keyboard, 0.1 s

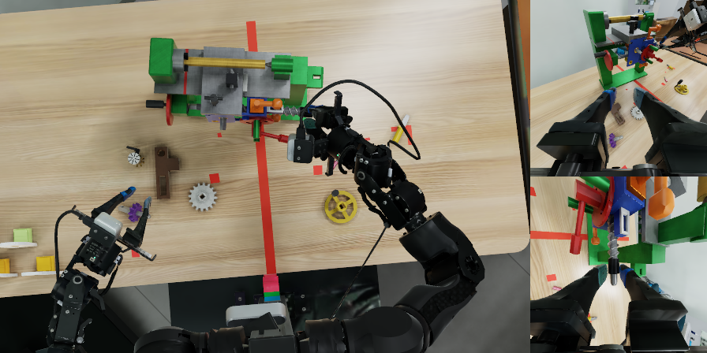R 79 1283 221, -49 67 55, 4 -62 79, 18. L -223 1245 69, 50 26 83, 86 0 -52, 28. Camera 1470, 0 100 8, 100 0 0

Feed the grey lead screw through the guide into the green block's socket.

R> f1 x18
